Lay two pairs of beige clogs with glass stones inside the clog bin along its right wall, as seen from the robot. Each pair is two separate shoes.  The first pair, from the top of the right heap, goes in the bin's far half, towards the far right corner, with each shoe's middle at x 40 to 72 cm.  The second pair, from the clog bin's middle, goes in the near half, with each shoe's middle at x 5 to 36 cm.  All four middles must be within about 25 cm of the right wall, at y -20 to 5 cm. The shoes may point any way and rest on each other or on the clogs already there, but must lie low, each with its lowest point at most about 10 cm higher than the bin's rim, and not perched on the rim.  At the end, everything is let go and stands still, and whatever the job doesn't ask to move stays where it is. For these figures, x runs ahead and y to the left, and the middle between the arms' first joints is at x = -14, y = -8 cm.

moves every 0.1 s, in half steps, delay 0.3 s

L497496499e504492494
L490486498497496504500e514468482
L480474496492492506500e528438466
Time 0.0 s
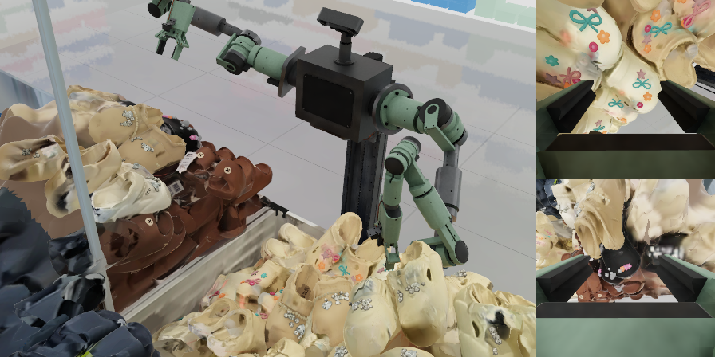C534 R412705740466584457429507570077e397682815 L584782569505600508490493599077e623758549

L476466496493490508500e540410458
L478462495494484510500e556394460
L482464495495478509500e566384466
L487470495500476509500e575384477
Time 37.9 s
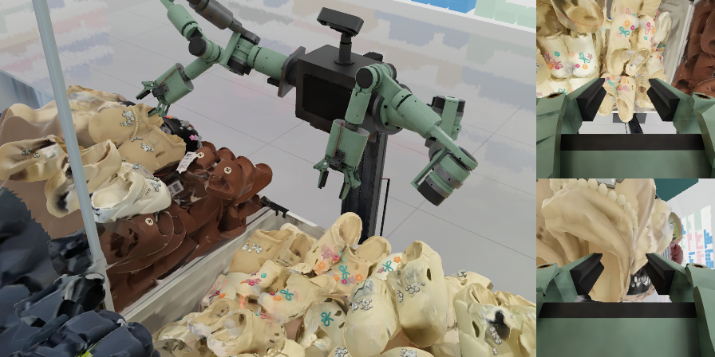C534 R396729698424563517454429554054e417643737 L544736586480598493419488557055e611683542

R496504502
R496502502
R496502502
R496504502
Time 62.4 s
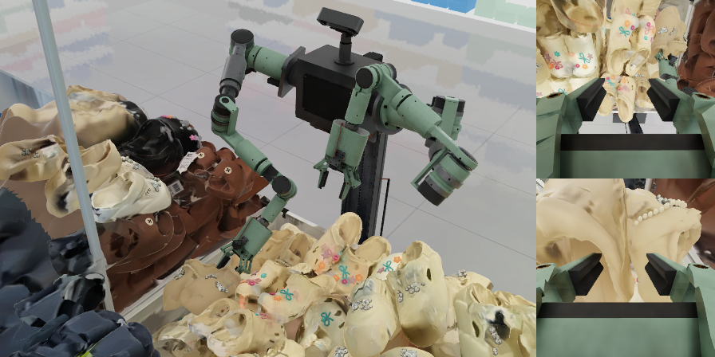C534 R466827602440567456440499580056e463733680 L544736586480598493419488557055e611683542

R519412531503498496500e466456499
R515404531505496493500e459450502
R509402531505496493500
R509400531506496495500
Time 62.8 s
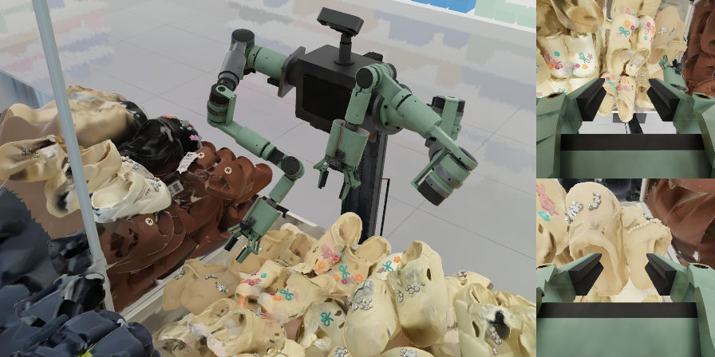C534 R473812609441568457440498580056e460724679 L544736586480598493419488557055e611683542

R502402537505496493500
R496404542505496493500
R482410551505496493500
R474414557505494493500
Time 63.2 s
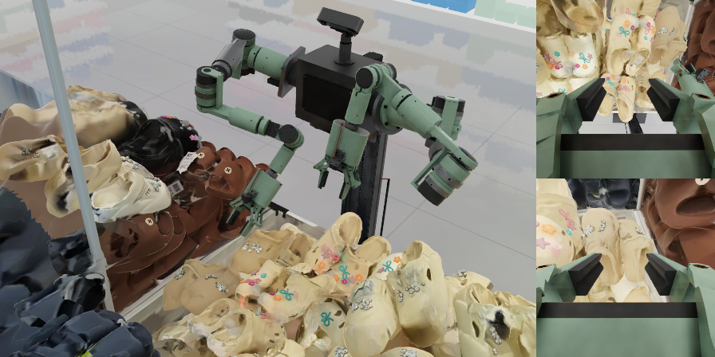C534 R475791617446573458437498578056e451711680 L544736586480598493419488557055e611683542

R463422562507496492500
R456430566507496492500
R451436568507496492500
R450440571507496492500
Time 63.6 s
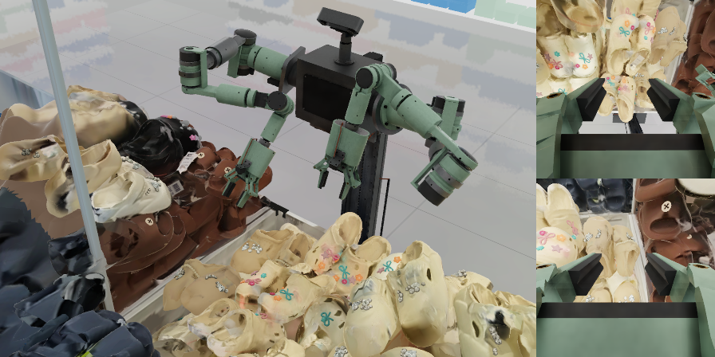C534 R471772628452578460434498575056e439698685 L544736586480598493419488557055e611683542

R447438570505496493500
R447438570505496493500
R449438569506496490500
R450440571506496490500e433448590
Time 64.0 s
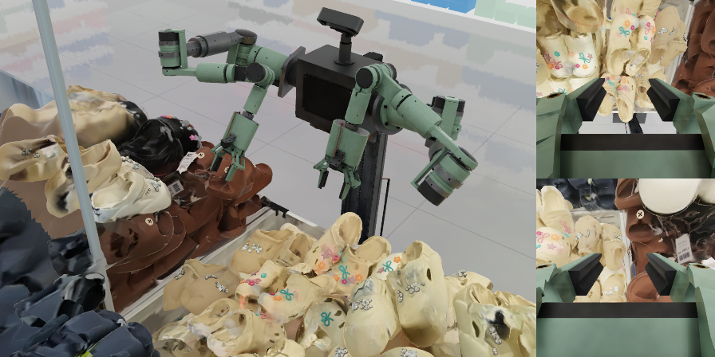C534 R462759643458583463431498573056e423688696 L544736586480598493419488557055e611683542

R469466542505498496500e463462558
R491490509
hold
hold
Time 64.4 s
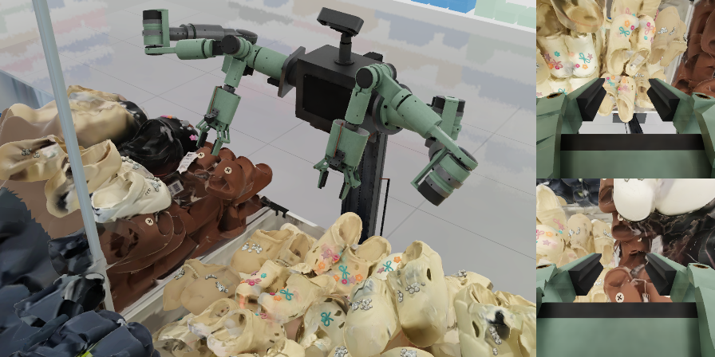C534 R451746658464587466429499570056e410679711 L544736586480598493419488557055e611683542

hold
hold
hold
hold
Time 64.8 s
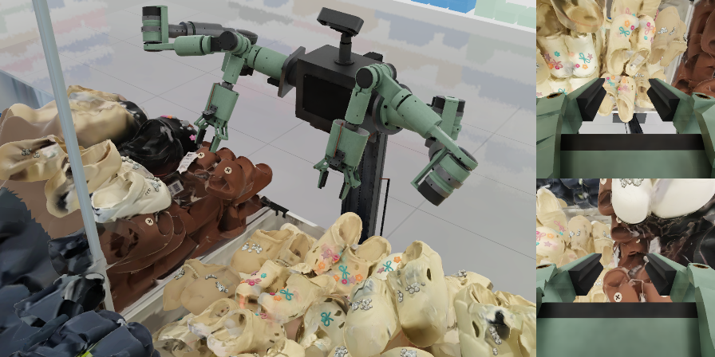C534 R451745658464587466429499570056e409677713 L544736586480598493419488557055e611683542

hold
hold
hold
hold
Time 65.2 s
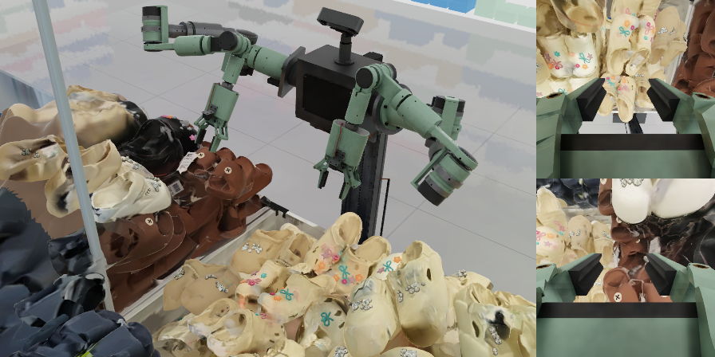C534 R451745658464587466429499570056e409677713 L544736586480598493419488557055e611683542

hold
hold
hold
hold
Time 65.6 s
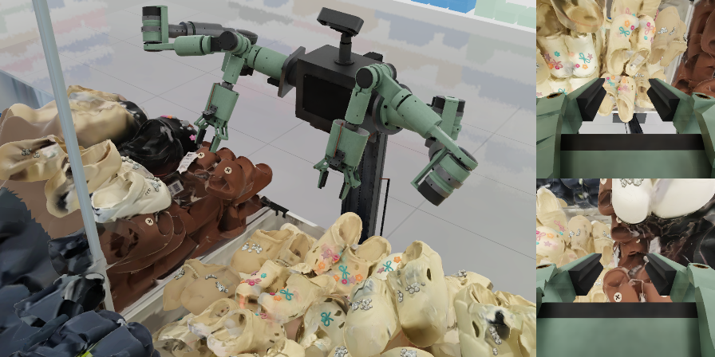C534 R451745658464587466429499570056e409677713 L544736586480598493419488557055e611683542

done
